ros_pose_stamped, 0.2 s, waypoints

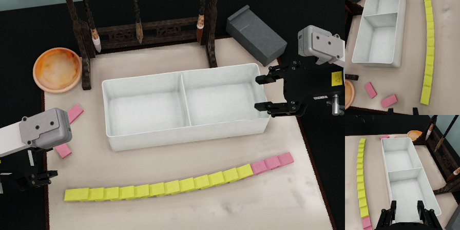R 509 -164 134, 26 78 -57, 97 -22 13, 41. L 449 206 96, 24 -44 -87, -97 -13 -20, 37. Camera 161 35 804, 44 -6 -90, -13 -99 0
right_pose: {position: {x: 0.5091, y: -0.1645, z: 0.1340}, orientation: {x: -0.675, y: -0.574, z: -0.396, w: 0.240}}
right_gripper: {position: 0.0410}
left_pose: {position: {x: 0.4487, y: 0.2061, z: 0.0956}, orientation: {x: 0.711, y: -0.653, z: 0.244, w: 0.085}}
left_gripper: {position: 0.0372}

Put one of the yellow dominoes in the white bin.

right_pose: {position: {x: 0.4986, y: -0.1531, z: 0.1347}, orientation: {x: -0.655, y: -0.616, z: -0.338, w: 0.278}}
right_gripper: {position: 0.0403}
left_pose: {position: {x: 0.4259, y: 0.2047, z: 0.0887}, orientation: {x: 0.686, y: -0.705, z: 0.152, w: 0.093}}
left_gripper: {position: 0.0361}
